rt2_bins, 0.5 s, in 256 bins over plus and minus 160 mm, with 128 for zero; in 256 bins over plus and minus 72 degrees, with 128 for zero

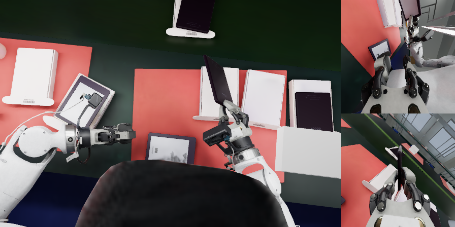R 388 -132 157, 90 43 -10, 41 -72 56, 9. L 270 125 143, 23 -93 -28, -13 -31 94, 31. Camera 184 0 1004, 18 2 -98, 12 -99 0

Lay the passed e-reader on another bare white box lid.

0 128 128 128 226 169 140 255 139 132 140 117 123 126 188
